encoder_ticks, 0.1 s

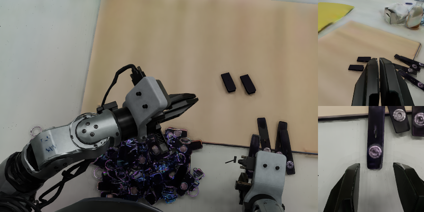R joints -5 -47 5 -38 93 51 -58, 219 -188 27, 57 -4 -82, -6 -100 1, 33. L joints -48 38 -22 -32 -59 49 2, 302 -39 191, 53 -82 -21, -84 -54 1, 2. Camera 108 -15 695, 33 5 -94, 15 -99 0
1995,1513,2102,1620,3107,2633,1391,33,1503,2476,1796,1689,1374,2600,2068,2

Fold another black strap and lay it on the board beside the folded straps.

1987,1518,2111,1631,3096,2632,1396,34,1503,2476,1796,1689,1374,2600,2068,1
